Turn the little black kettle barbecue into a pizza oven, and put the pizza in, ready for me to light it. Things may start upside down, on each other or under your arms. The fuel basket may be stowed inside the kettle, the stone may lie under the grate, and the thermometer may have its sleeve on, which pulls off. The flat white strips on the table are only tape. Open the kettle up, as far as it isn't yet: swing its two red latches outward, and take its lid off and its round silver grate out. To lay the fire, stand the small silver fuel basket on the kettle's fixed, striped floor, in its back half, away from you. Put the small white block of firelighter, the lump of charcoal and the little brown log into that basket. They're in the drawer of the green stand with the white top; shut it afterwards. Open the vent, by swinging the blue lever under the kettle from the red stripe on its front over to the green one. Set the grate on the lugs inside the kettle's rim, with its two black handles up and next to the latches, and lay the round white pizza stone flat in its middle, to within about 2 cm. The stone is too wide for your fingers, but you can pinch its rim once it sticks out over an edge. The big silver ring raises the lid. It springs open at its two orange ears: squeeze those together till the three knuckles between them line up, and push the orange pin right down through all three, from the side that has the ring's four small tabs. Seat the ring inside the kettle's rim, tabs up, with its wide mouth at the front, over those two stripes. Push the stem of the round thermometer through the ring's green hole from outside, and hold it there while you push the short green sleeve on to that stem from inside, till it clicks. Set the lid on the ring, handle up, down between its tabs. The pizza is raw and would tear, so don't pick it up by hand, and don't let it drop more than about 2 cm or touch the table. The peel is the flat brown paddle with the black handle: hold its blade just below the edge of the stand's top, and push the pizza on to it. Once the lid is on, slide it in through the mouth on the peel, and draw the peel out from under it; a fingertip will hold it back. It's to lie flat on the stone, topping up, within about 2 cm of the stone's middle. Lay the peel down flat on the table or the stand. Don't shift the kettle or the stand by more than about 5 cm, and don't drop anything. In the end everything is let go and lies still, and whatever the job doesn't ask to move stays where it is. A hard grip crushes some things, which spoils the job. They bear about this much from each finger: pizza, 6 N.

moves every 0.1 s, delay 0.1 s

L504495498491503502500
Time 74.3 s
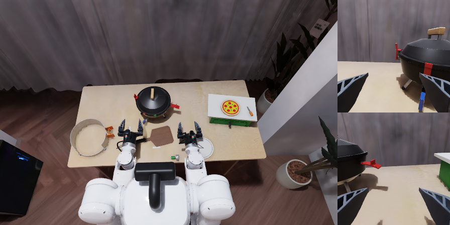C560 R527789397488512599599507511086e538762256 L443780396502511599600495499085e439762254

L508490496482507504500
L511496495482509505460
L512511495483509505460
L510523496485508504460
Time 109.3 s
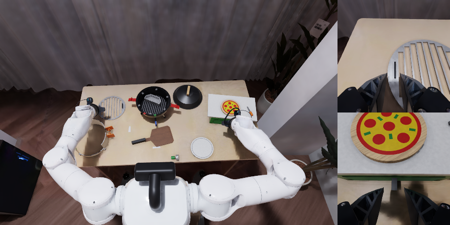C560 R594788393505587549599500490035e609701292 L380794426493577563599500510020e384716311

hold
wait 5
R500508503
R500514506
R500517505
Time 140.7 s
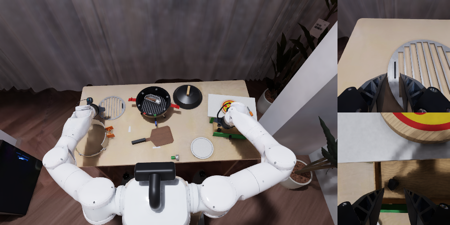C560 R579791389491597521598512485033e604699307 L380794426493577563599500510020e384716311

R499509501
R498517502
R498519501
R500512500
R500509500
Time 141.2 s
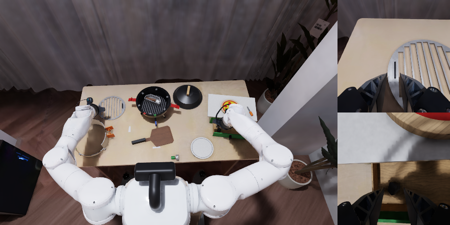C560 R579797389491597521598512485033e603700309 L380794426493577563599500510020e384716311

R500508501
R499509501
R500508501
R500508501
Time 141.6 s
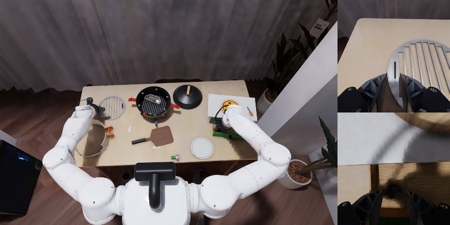C560 R578799390491597521598512485033e602701310 L380794426493577563599500510020e384716311

R500508501
R500507500
R500505499499500500495
R500502499499500500495e499497503
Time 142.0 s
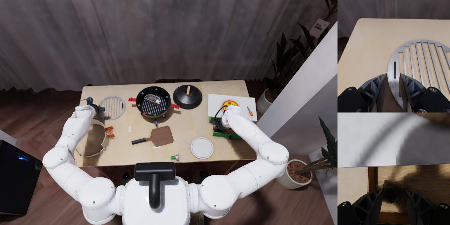C560 R578802390491597521598512485032e601701311 L380794426493577563599500510020e384716311

R500501500500500500494
R501499501501500499494
R500499501500500500494
R500499500500500500494
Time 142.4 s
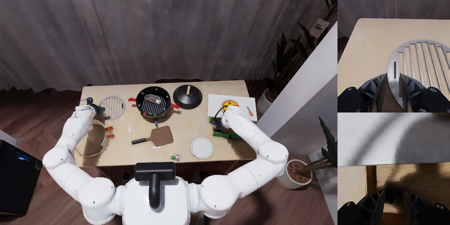C560 R578802390491597520598512485025e601701311 L380794426493577563599500510020e384716311

R500499500500500500494
R500499500500500500495
R500499500500500500495
R500499501500500500507
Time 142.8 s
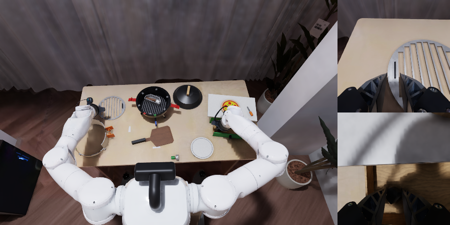C560 R578802390491597520598512485024e601701311 L380794426493577563599500510020e384716311

hold
hold
hold
R497474502503497500500
R494449503505495500500
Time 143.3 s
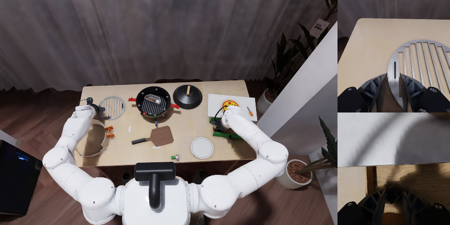C560 R578796390491597521598512487024e602699309 L380794426493577563599500510020e384716311

R479439514510491501500
R464443521513488501500
R452454524513488501500
R448461527512489500500
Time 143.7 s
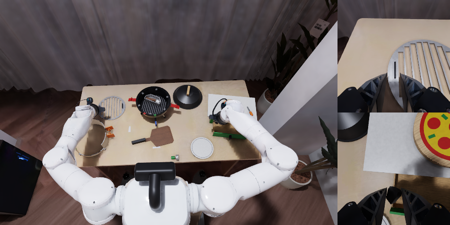C560 R564776398486593535599514504024e603695309 L380794426493577563599500510020e384716311

R443468528510490499500
R442471529510491499500
R440477529510491500500
R440480530509491499500
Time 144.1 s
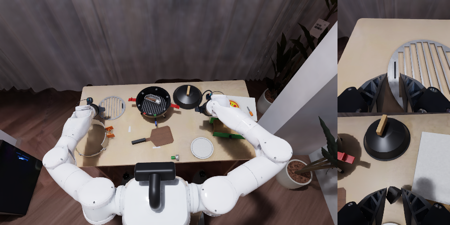C560 R543767407482588544598512516024e598694317 L380794426493577563599500510020e384716311

R440483530509492499500
R441484531510493499500
R441489530509493498500
R440492530509493498500
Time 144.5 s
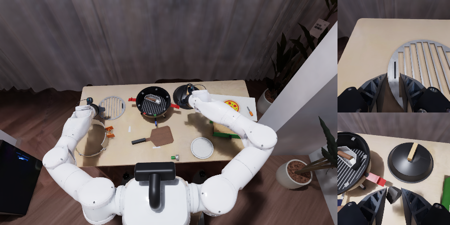C560 R519760419478582553596507528024e585694330 L380794426493577563599500510020e384716311

R440496530509493498500e459512530
R440500530509493498500e456515527
R439506529509493498500
R440508529510493497500
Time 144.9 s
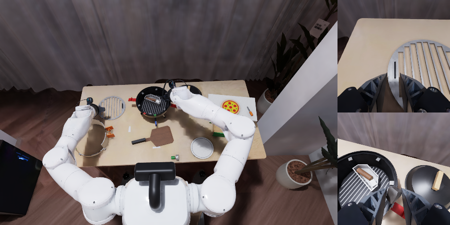C560 R490760433474573563592498540024e565699341 L380794426493577563599500510020e384716311

R443517528512492496500
R445525527513492495500
R462536519512493495500
R475539512512494495500
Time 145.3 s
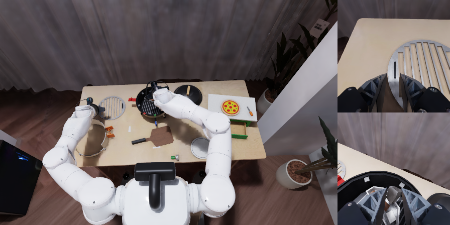C560 R471767441470562572587487548024e549704345 L380794426493577563599500510020e384716311

R492534506508496496500
R495525500504497497500
R501511501
R499505499
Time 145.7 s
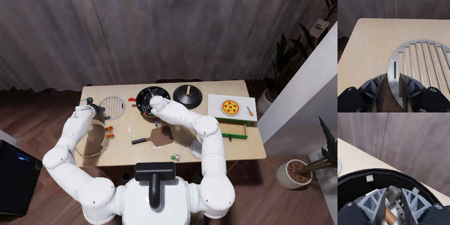C560 R468776443470557576584479550024e542709345 L380794426493577563599500510020e384716311

hold
hold
R500506499
R501510498
R501512497
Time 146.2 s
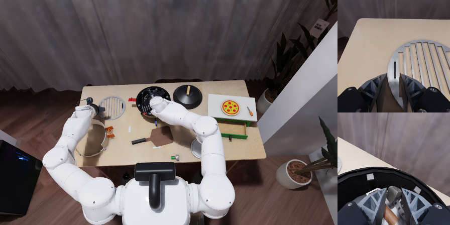C560 R469778443469557576584479550024e541710345 L380794426493577563599500510020e384716311

R501510498
R500506499
R500506499
R500507500
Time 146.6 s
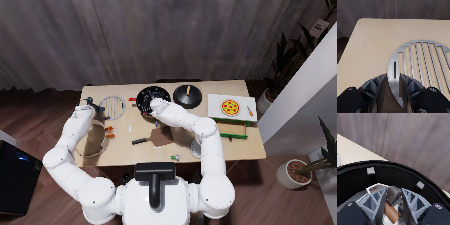C560 R469780443469557576584479550024e541712344 L380794426493577563599500510020e384716311

R500509499
R501506499
R500503499499500500514
R500501500500500500508
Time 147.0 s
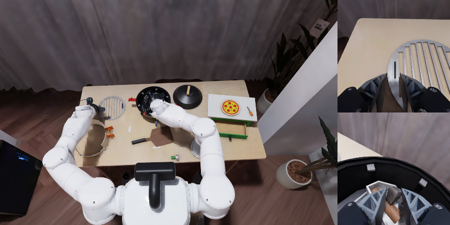C560 R469783442470558576584479550028e540713344 L380794426493577563599500510020e384716311

hold
hold
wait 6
R504479489 L500510508
R508457479 L499521515501500501500
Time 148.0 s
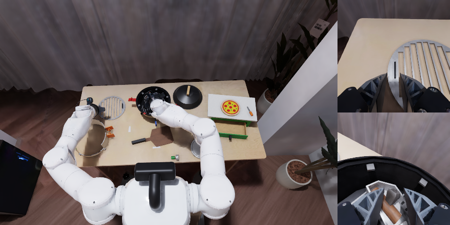C560 R471779439471558576584478549033e546710344 L380797428493577563599500510020e387718314

R524455473497506503500 L500522516
R538469467494512505500 L499518513
R550488463494512504500 L498511510
R552495462496509504500e555504477 L499507506
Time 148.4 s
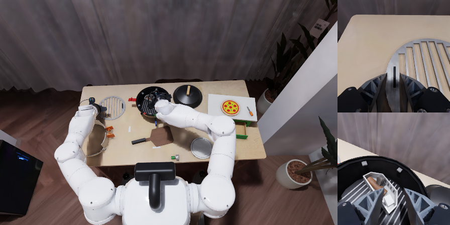C560 R485769429479562576591484538033e563706341 L380803432493577564599501510020e393720319

R554503461497507503500e554506471 L499503503500500500480
R554506459497506503500 L500501501500500500480
R555507459497506502500 L500499501500500500492
R556509460497507502500
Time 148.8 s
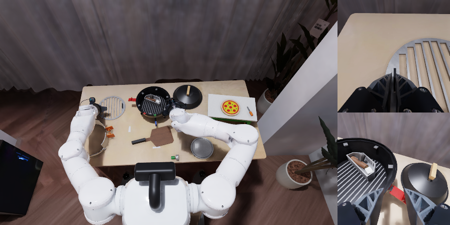C560 R512771412485564575595489528033e586706327 L379804433493577563599500510004e395721321

R555511460497506502467
R556511460498506502467
R556511460498506502480
R556513460497506501500
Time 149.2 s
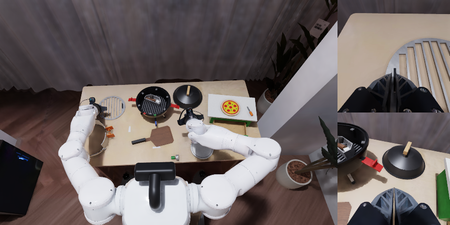C560 R532775399489565575598492521000e599703312 L379804433493577563599501511004e395721321

R556513460497507501500
R556514460498507502500
R556515460498507502500
R557517460497508502500
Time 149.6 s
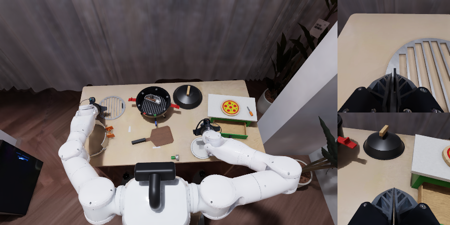C560 R555780384495567574599495511000e609698291 L379804433493577563599501510004e396721321

R556517461497509502500
R557518461497509502500
R549519466497510502500
R544520471497511501500
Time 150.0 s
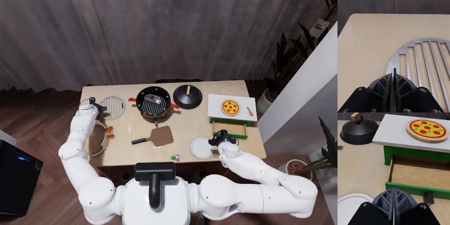C560 R579787369503570572600499497000e611693275 L379804433493577563599501510004e396721321

R526518482498509502500
R516515489499507501500
R506508496499503501500
R502504498
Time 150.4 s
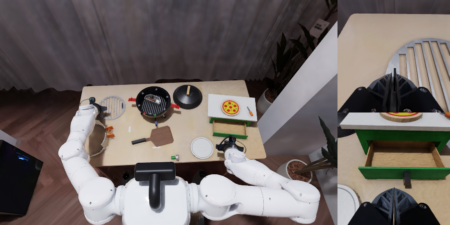C560 R585792365507571570599500489000e611692272 L379804433493577563599501510004e396721321

R501500500
hold
hold
R502505514 L501485500
R504511527 L502470500500501500497
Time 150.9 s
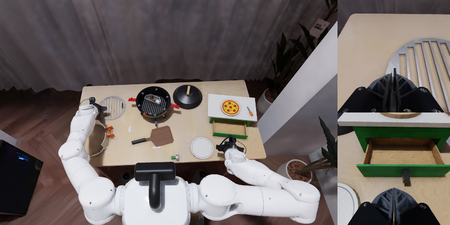C560 R585793366507572569599500489000e611693275 L380803432493578563599501510004e394720320

R504512533 L502461502
R505506531 L506463502501502500497
R505501529 L512464502501503500497
R504498529 L513464502501503499497
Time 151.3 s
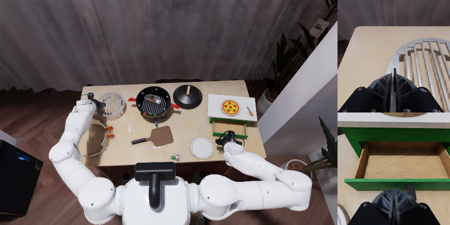C560 R586797378507572569599500489000e611697284 L382788433494577563600501507004e388715317

R504498528 L518467501500503499497
R504497529 L521469501
R504497529 L525470501501503500497
R504497529 L526472501501503500497
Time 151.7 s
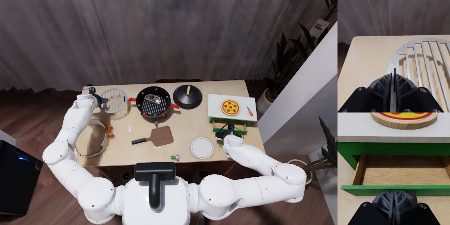C560 R587797390507572569599500489000e609700291 L391775433497577563600501503004e386710316

R504497528 L526474501500502500497
R504497527 L529475501500502499497
R504497521 L532476502501503499497
R503497516 L533479501501503500497
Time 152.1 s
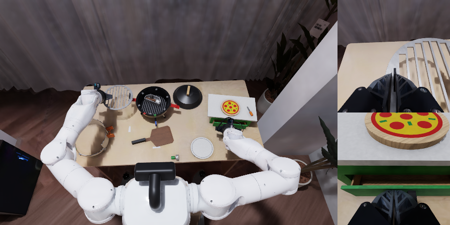C560 R588797397507572569599500489000e608701296 L401767433499578563600501501004e386709316

R503497514 L533480501500503500497
R502497509 L534482501
R501497505 L535483501501503499497
R501497503 L536485500501503499497
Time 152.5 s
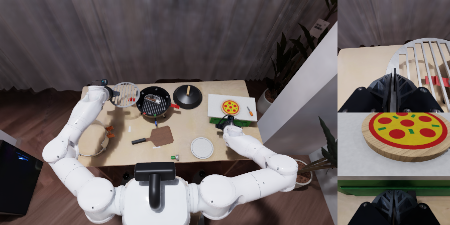C560 R588797400507572569599500489000e607702298 L416760434502578563600501497004e388708319

R501497503 L535486500500503500497
R501497503 L537488500500503500497
R501497503 L537489500501503499497
R501497502 L537493500501503499497e510493511
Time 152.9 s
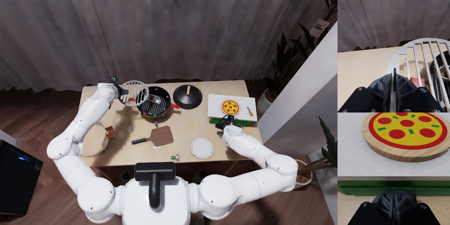C560 R589797400507572569599500489000e607702298 L428756434504578563600501493004e392708323

R500498502 L537496500500503500497e511492512
L536498500500503501497
L536505500500504500497
L534512499500504500497
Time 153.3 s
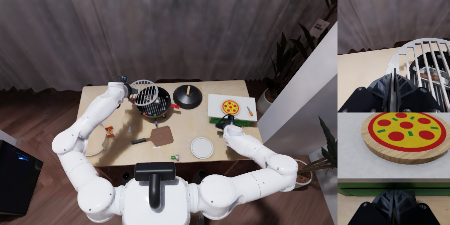C560 R589797401507571570599500489000e607702298 L444756434507577563599500488004e397707327

L530515499500503500497
L519511498
L509513499499501500497
L504517500500502500497e502499501
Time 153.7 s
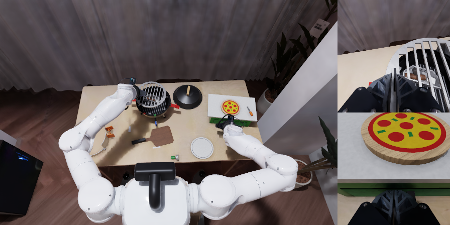C560 R589797401507571570599500489000e607702298 L451759435509577563599500486004e400709330

L505519499e501499501
L502514499
L502509500
L504509499499501500497
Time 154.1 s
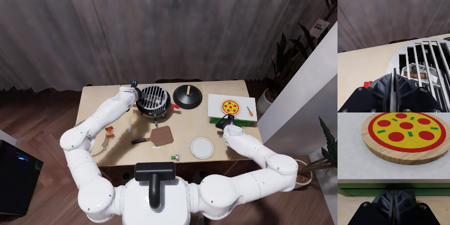C560 R589797401507571570599500489000e607702298 L453765434510577563599500484004e401709330

L503510499
L502509499
L502509499500501500497
L502508499
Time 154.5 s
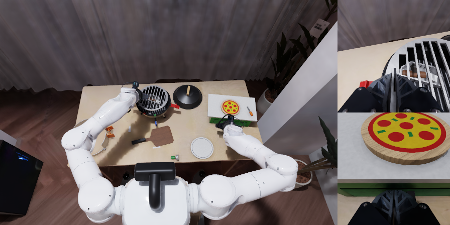C560 R589797401507571570599500489000e607702298 L454768434511577563598500483004e402710330

L501506499
L501503499
hold
hold
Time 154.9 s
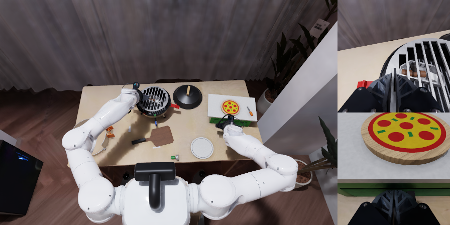C560 R588796400508571570599500489000e607701296 L454769434511577563598500482004e402711330

hold
R494496487499500500500 L500503499
R488492473497499500500 L499505499
R485494464495499500500 L499506499
R476499472490498500500 L499507499
R467504479485496500500 L498507499
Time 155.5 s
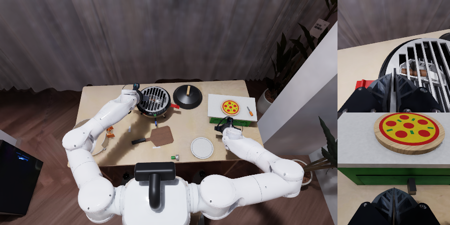C560 R582794390507578563600498491000e608699294 L454771434511577563598500482004e402711330

R468502488487496501500 L499506498
R469502489488496501540 L499504499
R466503487486496501540 L499502499
R468502489487496501540 L499500500
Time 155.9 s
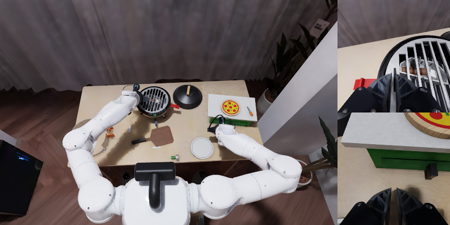C560 R570794386504587549600498495029e607700299 L454773434511577562598500482004e402712330

R470502489487496500527 L499503500
R471504487487496500514 L499505500
R472503489488496501505 L499506499
R485503493493498500500 L500504499
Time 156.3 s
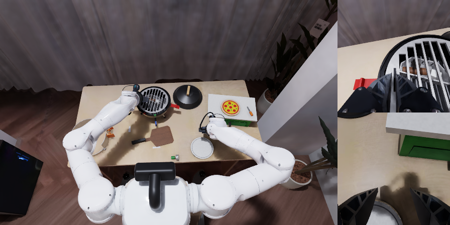C560 R558794382501594534600499501055e604700306 L454774434511577563598500483004e402712330

R489502494494499500500 L500503500
R488504491493499500500 L500503500
R487503493494498500500 L500504500
R490503493494498500500 L500503500
